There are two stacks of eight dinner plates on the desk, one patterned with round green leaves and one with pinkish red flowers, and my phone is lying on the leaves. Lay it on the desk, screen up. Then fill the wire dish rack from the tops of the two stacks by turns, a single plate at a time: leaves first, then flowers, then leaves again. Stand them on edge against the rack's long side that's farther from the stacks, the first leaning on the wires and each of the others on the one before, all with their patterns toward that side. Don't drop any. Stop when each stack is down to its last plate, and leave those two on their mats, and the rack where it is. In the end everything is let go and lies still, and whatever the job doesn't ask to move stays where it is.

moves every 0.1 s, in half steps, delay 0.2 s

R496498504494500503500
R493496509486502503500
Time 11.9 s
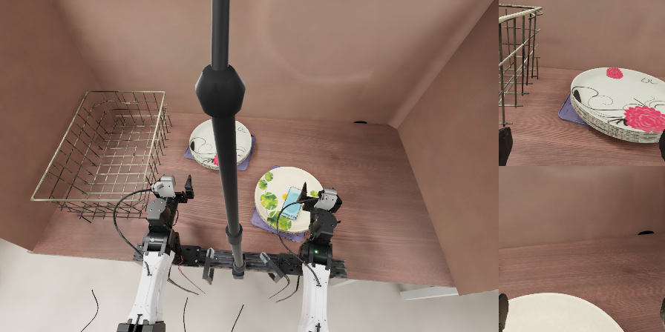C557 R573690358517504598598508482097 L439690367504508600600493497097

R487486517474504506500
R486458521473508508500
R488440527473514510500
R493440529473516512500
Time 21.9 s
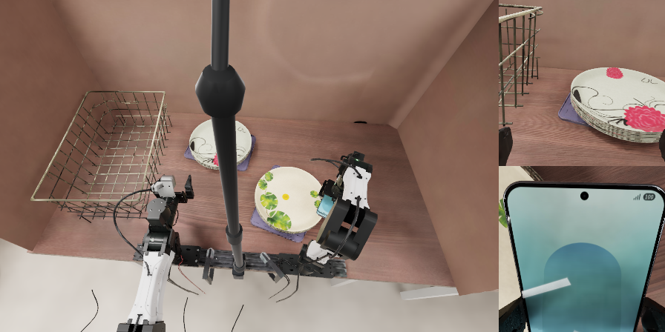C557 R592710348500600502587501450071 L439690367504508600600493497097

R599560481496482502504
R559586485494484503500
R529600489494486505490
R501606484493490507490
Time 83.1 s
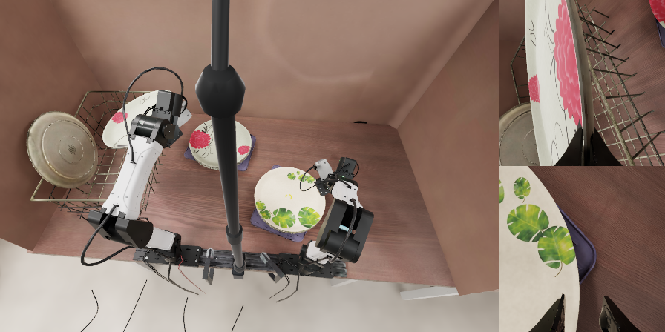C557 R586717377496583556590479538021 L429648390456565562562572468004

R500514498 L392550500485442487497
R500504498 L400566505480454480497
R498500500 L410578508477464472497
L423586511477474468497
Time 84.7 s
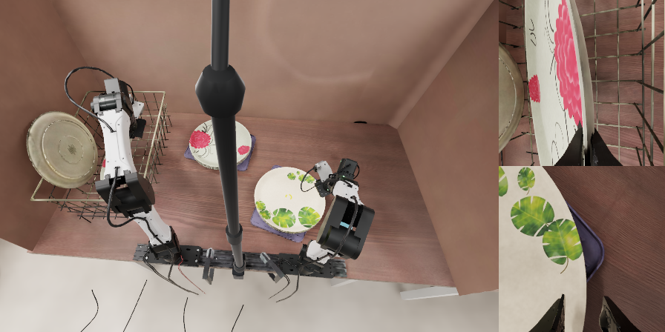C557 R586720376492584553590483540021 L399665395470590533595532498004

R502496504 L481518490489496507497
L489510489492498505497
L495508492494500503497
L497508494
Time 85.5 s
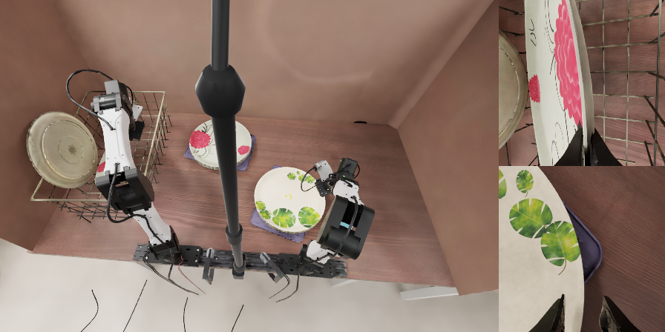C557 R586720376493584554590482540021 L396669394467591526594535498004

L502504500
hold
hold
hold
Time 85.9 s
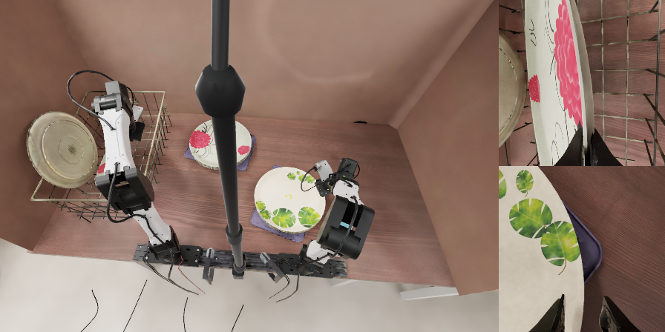C557 R586720376493584554590482540021 L396669394467591525594534498004

L490506499
L480512500500500498497
L472514499502500496497
L470514505503502494497
L474514504503504494497
L476516506503504492497
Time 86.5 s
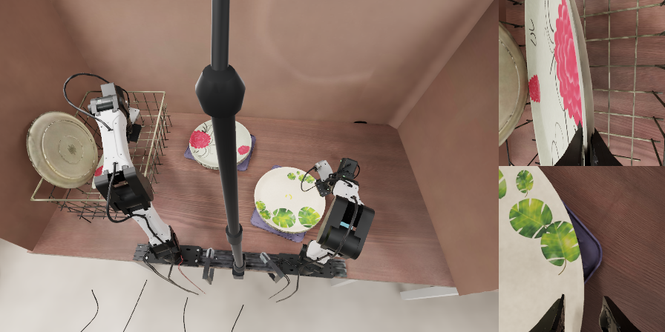C557 R586720376493584554590482540021 L392671392467592523594534499004

L489510509503504494497
L497504510504504496497
L497498512506504497514
L493494511506504497511
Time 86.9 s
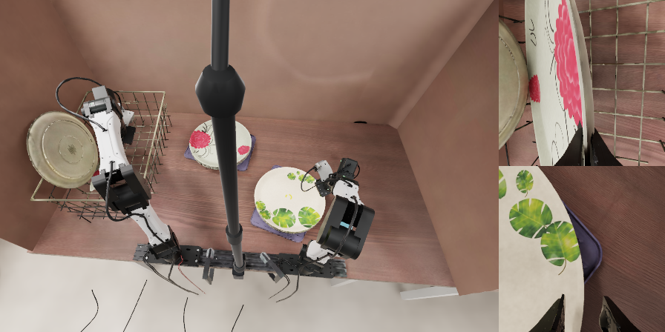C557 R586720376493584554590482540021 L387674391469593522595532499004

L473488512505508510522
L453482514504512522514
L433470512505516532523
L420464503499516538516
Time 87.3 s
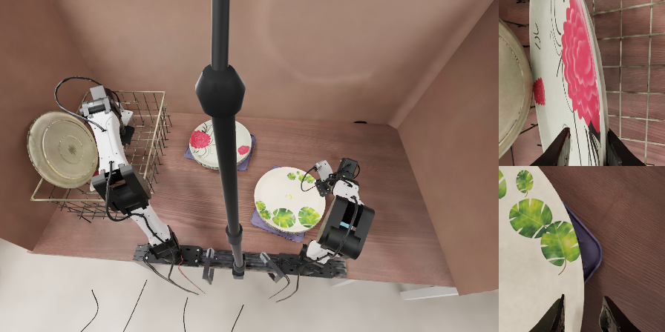C557 R586720376493584554590482540021 L385673393467591525594534497025

L413462496495514539522
L411458492495514539515
L423466487495508531507
L414462482493504533516
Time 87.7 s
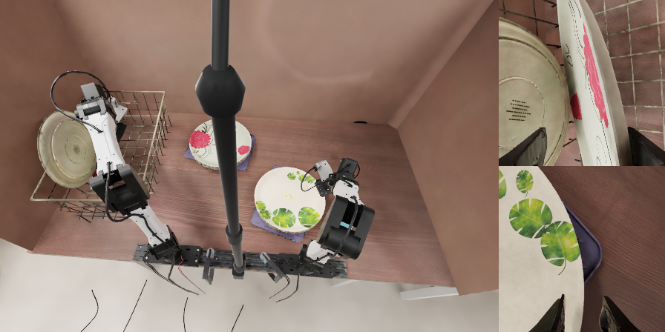C557 R586720376493584554590482540021 L375668397456583533586550490055

L408460482493504533515
L417460487495504531507
L404458487493504533516
L399460491491506533516
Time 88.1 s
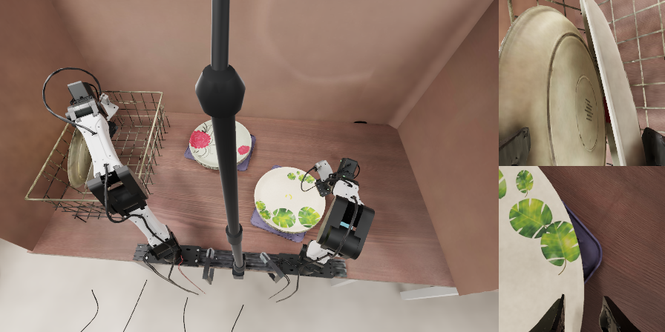C557 R586720376493584554590482540021 L365661397446576538577562486073

L393468492489508535509
L399480495489512533500
L436494498490510521500
L446506501489512517500
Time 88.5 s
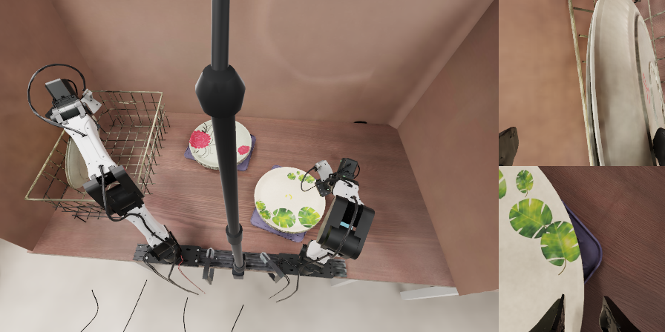C557 R586720376493584554590482540021 L350652396433563540563576485089

L452510506491512515500
L457510508495512512500
L465516509495512510500
L471520513497514508500
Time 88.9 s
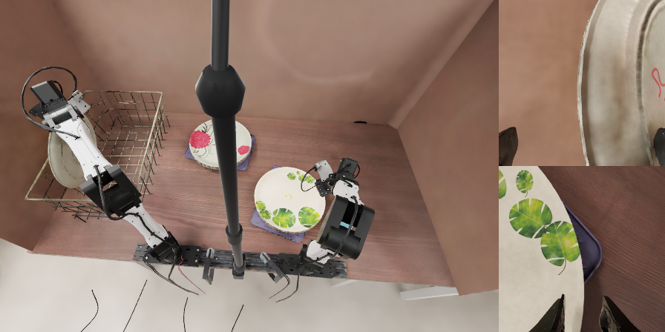C557 R586720376493584554590482540021 L339649394426554540552584482090

L475522512497514506500
L481522512496514504500
L491520515498512500500
L493520517498512500500
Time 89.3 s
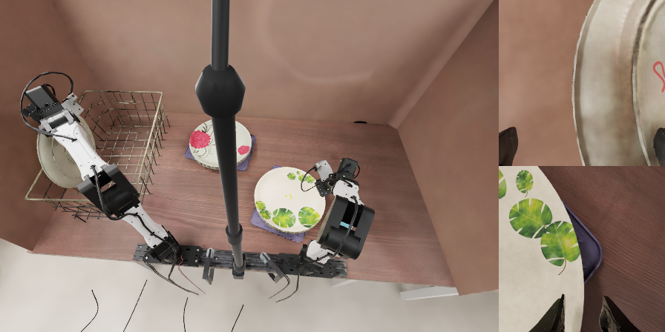C557 R586720376493584554590482540021 L333648393422548540544587480090

L492520519500514500500
L487520517502514502500
L487522517500514502500
L495522516500512498500
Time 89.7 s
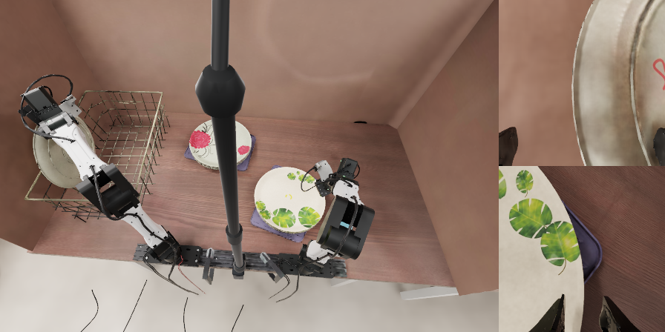C557 R586720376493584554590482540021 L330648393421545541540589478090

L502520520502512496500
L506520522502512496500
L506520520501510494500
L506520520501510494500
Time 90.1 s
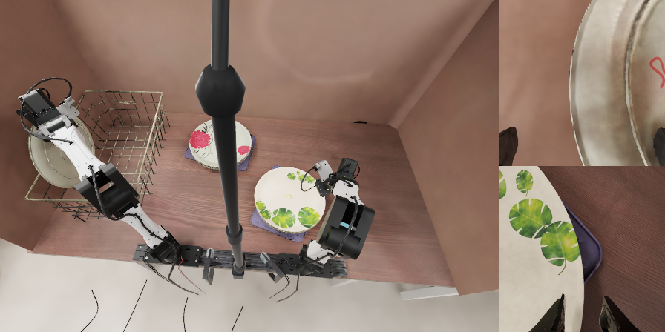C557 R586720376493584554590482540021 L328649393420544542537590477090

L506516518503510494500
L505516516503508494500
L503512512502504496500
L501506506
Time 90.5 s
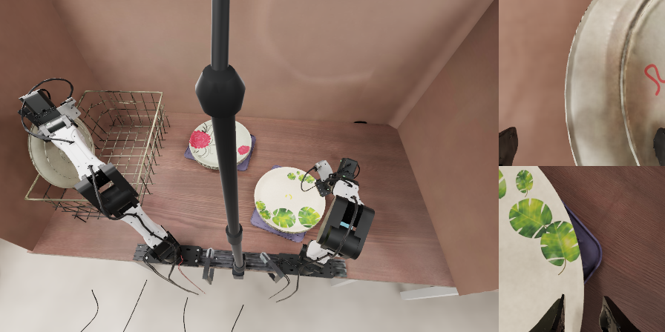C557 R586720376493584554590482540021 L329650394422544544537590476090

hold
hold
hold
hold
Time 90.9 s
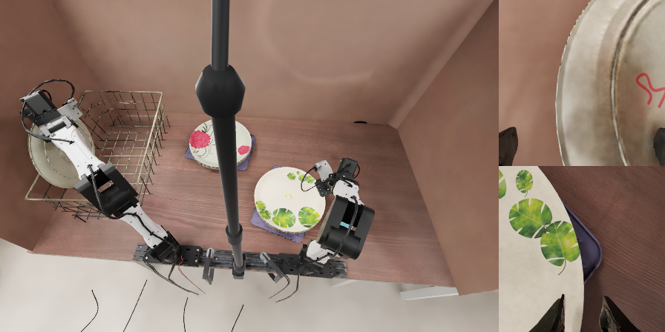C557 R586720376493584554590482540021 L329651395424546545538589475090

hold
hold
hold
hold
hold
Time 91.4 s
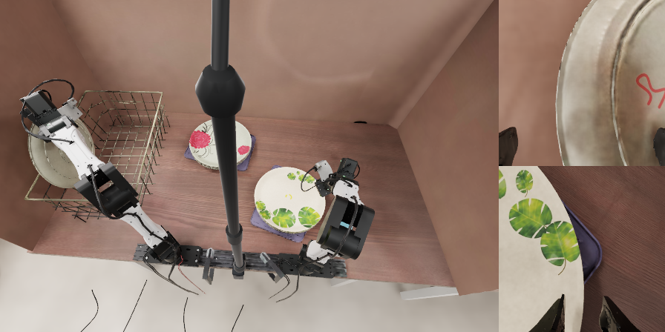C557 R586720376493584554590482540021 L329651395424546546539589476090

hold
L494496501
L488496499
L486496499
L480492500
L478486498
L480484498
L488486499
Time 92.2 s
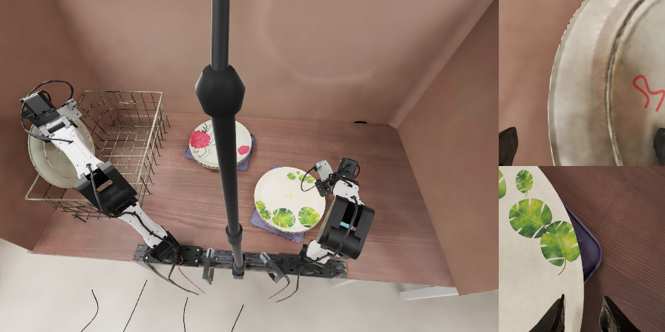C557 R586720376493584554590482540021 L327653395423546545539589476090

L494486503
L498488502
L498488502
L498488502
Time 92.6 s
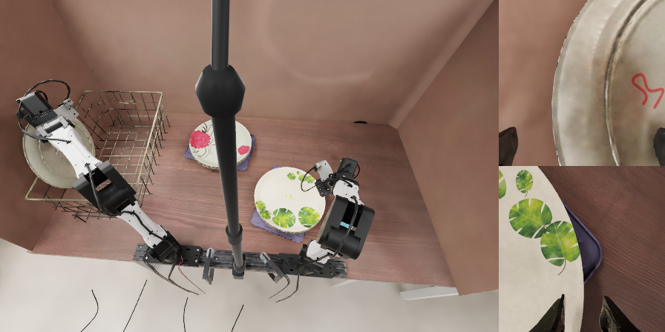C557 R586720376493584554590482540021 L325653395423546544539589476090

L498488500
L498490500
L498494500
hold
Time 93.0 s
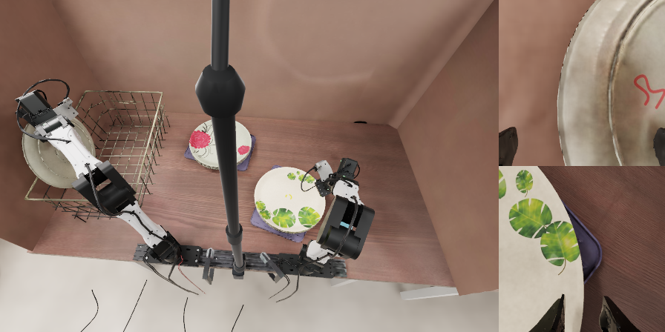C557 R586720376493584554590482540021 L325651395423545545539589477090

hold
hold
hold
hold
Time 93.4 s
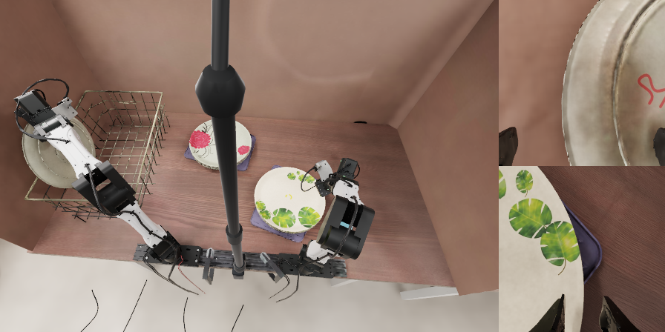C557 R586720376493584554590482540021 L325651395423545545538589476090

hold
L515498491
L530498481
L563500468
L592486456502498498500
L621474461501492494500
L641476477501488488500
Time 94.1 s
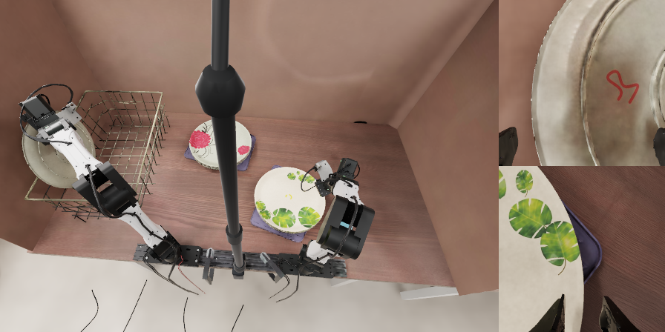C557 R586720376493584554590482540021 L328656393425550544541587473090

L646498489498482482493
L640518489496476478493
L633524486496472478492
L629518484498470480500
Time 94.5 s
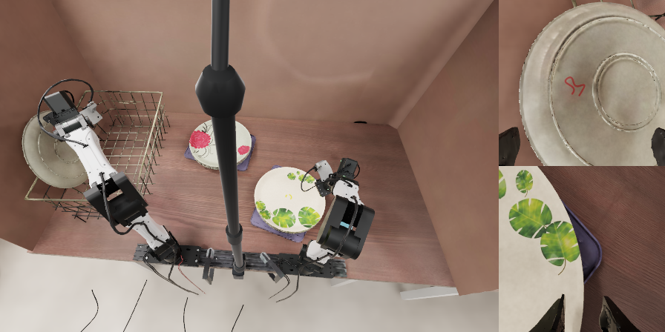C557 R586720376493584554590482540021 L351655391430559541550581469085

L627506483502468482494
L625494487507466483500
L622488495511466485495
L621498501509466483500
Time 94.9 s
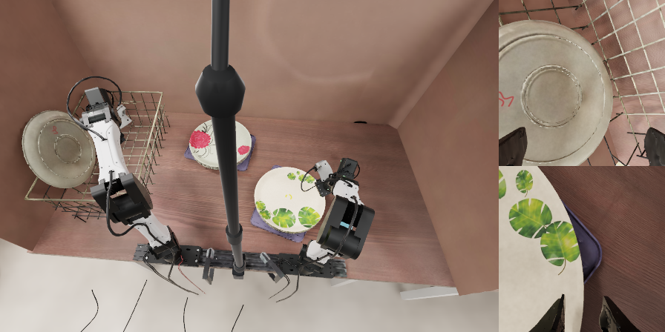C557 R586720376493584554590482540021 L375664390439575527565566463077

L619516505504466482494
L621524509504466480500
L612534512504468482495
L602542513507470483500
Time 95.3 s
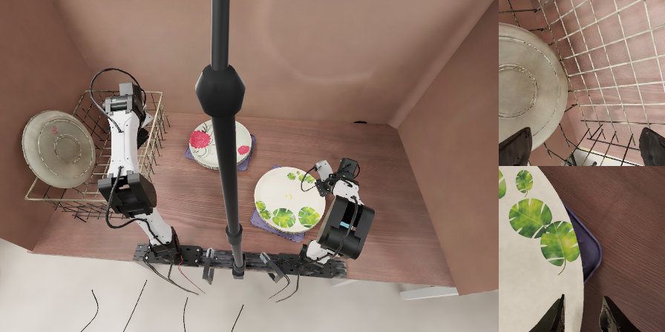C557 R586720376493584554590482540021 L398666388447583516577555467070

L561560511509476487500
L525572506507482493500
L498578496504488498500
L489568489500494500500
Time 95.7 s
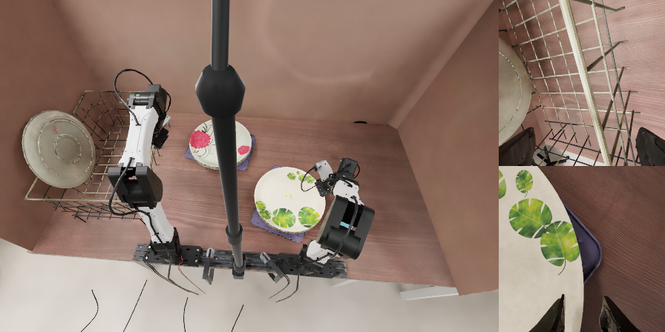C557 R586720376493584554590482540021 L411674391453588511584548476067

L485544485
L480526484
L482512484
L487506485
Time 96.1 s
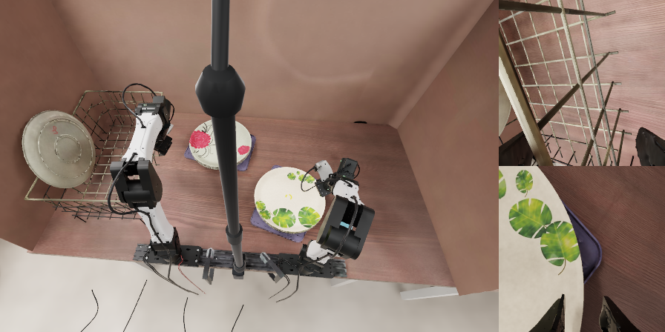C557 R586720376493584554590482540021 L410687393454588508586547478067

L503500486
L517494484
L527492486
L533492485
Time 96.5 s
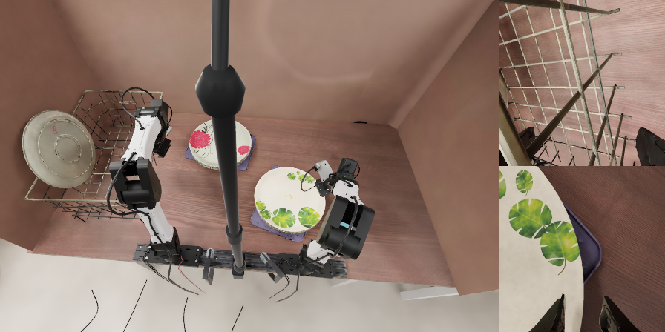C557 R586720376493584554590482540021 L408690393454589508586546478067

L539492484
L537492483
L537492483
L537494485
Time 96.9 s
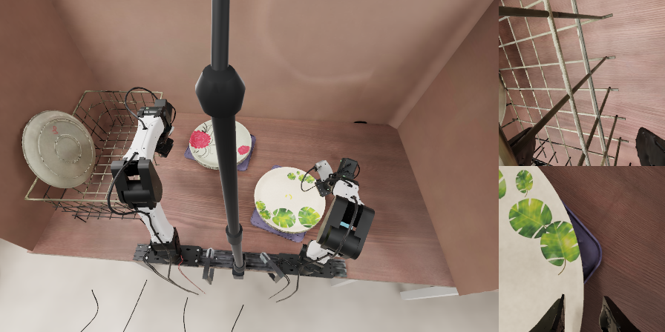C557 R586720376493584554590482540021 L411690393453588509586547479067

L539494486
L539496486
L535496489
L533496489
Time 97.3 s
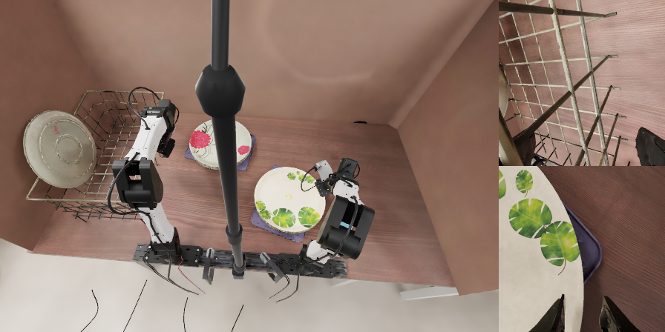C557 R586720376493584554590482540021 L412689393451587508585549481067

L529496489502504496500
L529496489502504496500
L529496489502506496500
L529496489502506496500
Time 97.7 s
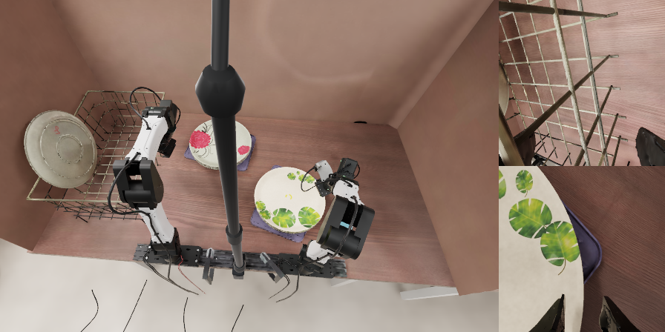C557 R586720376493584554590482540021 L413689393451587508585550482067

L525498490502506496500
L519498492
L510500495
L502502498
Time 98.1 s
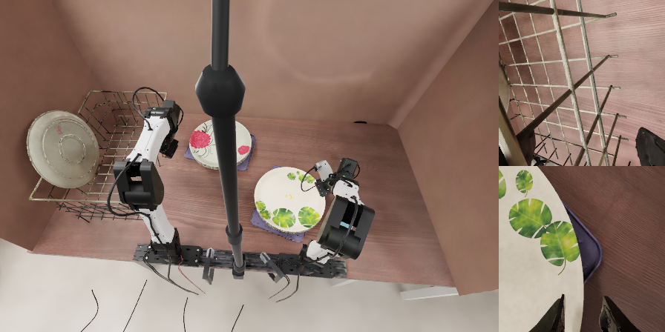C557 R586720376493584554590482540021 L416689392452587510585549480067

L500502498
hold
hold
hold
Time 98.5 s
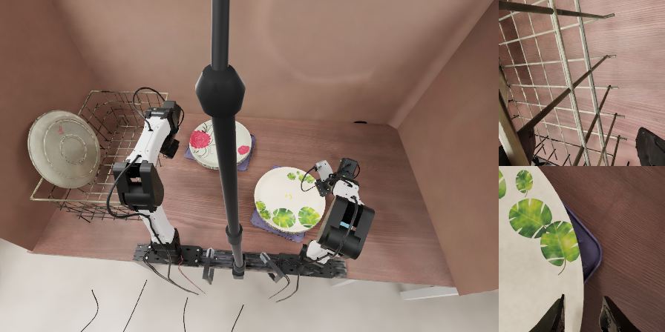C557 R586720376493584554590482540021 L417689392453588510585548480067

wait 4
R500514500 L492502499
R500528500 L486502499
R495536494 L488476497
R490544483494500503500 L491450495
R490546479492500503500 L502414498
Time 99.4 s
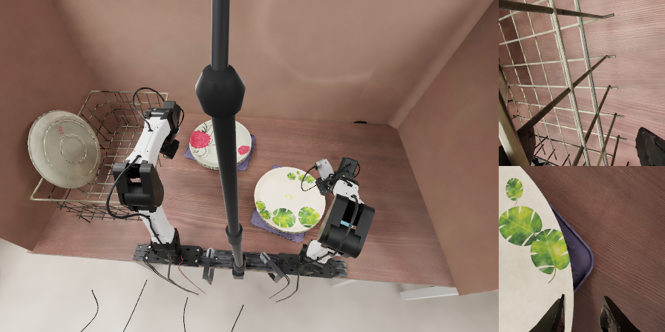C557 R587720379494582557590480539021 L417689391453588510585548480067

R490544481492500503500 L509388513510502503500
R490536481492500503500 L510414519516518505500
R490528479492500503500 L508452519518532504500
R480530476492500505500 L505478508514544503500
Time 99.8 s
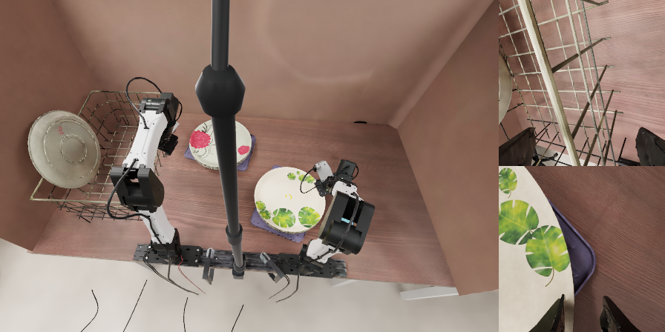C557 R587723379494582557590479539021 L420676387457590510587544477067

R471532470492500505500 L503480494512550505500
R463534465491502507500 L503484490512554505500
R456534462487502511500 L501492492510554505500
R456530462482502524500 L501498492509556505500
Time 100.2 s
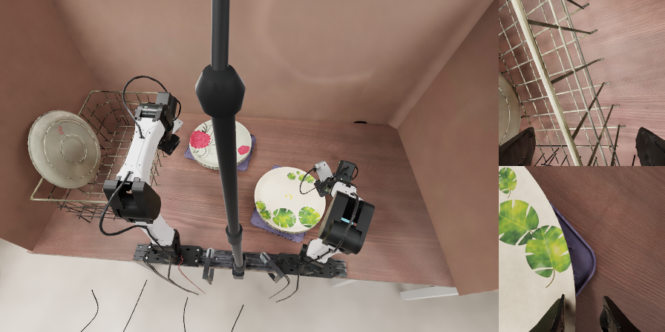C557 R586724379494581558590479539021 L424673388464589528582545464067

R461524463477502534500 L503500492509554505500
R457518468476502544500 L505504488509554505500
R451518474477500552500 L507504487510554503500
R448516475484500542500 L513506485512554503500
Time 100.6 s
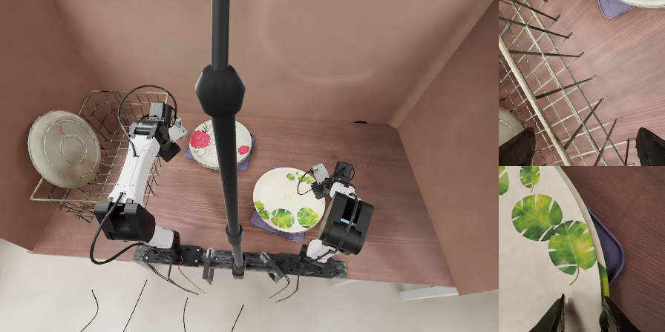C557 R582725375487585552591489540021 L428674386476587544569547445067

R444514475491498529500 L519506484512554503500
R441514471494498521500 L526510482512554503500
R437514468493498517500 L531510483514552503500
R443514467493498515500 L534512479514552501495
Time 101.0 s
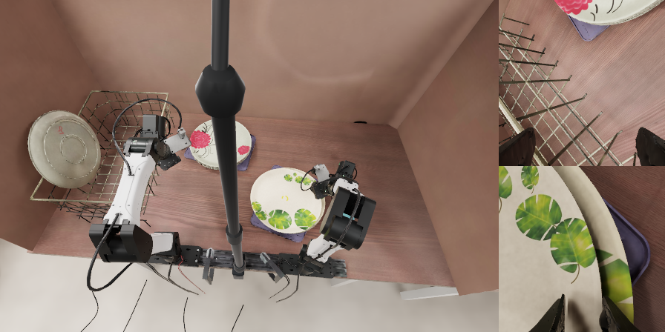C557 R579726374476585547592505538021 L433677382492584554553550431067

R457514472493498513500 L538512476514552501495
R476506480495498510522 L544514476516552501500
R486498483495498510522 L550516475516552501500
R489480487495498509512 L556518471516552501500
